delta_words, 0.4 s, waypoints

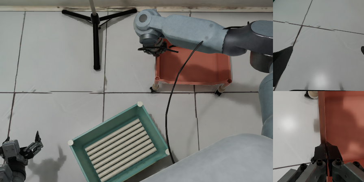R 87 1048 472, 17 98 8, 99 -17 -3, 3. L -405 976 134, -17 60 78, 98 1 21, 101. Camera 1197, 0 96 29, 100 0 0

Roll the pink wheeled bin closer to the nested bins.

R left 20 up 3 near 39 ccw 9 close 3
